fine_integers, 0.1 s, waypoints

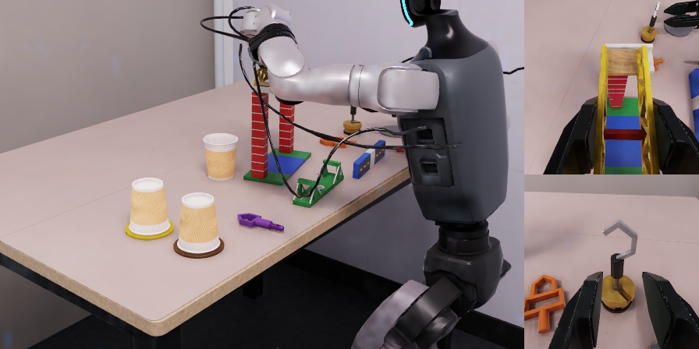R 311 -329 76, 97 13 -21, 13 -99 -1, 33. L 363 -41 207, 21 -76 -61, -97 -26 0, 36. Camera -489 1169 564, 55 -75 -37, -80 -60 1
31124,-32850,7561,-23727,-1466,-19212,3281,36253,-4052,20682,19253,-14714,9419,3575

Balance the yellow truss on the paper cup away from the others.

31110,-32816,7547,-23798,-1452,-19090,3420,36459,-4282,23422,19287,-14677,9473,2442
